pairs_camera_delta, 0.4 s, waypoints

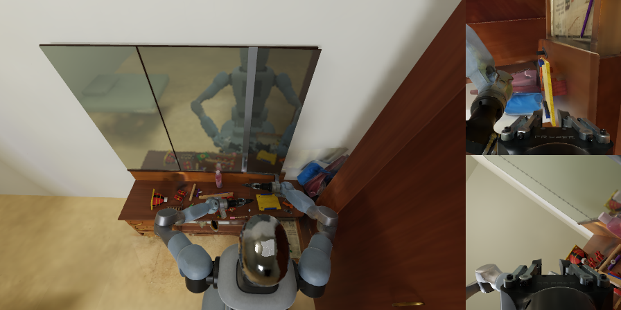R 72 204 1257, -100 -8 -4, -5 9 99, 28. L 134 330 1328, 95 -5 31, -23 56 79, 24. Camera 1340, 0 -66 -75

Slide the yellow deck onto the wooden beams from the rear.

R: position x=+0 y=+0 z=+0 rotation rx=+0.0 ry=+0.1 rz=+0.0 grip=+1 | L: position x=+56 y=+1 z=+19 rotation rx=-6.0 ry=+1.6 rz=-7.5 grip=+1
